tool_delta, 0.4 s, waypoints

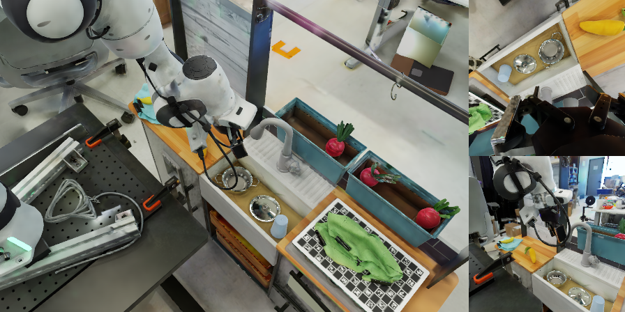R 7 897 646, 25 96 12, -27 -6 96, 85. Camera 1044, -1 83 56, 100 1 0

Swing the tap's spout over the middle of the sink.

R461519520498499501500
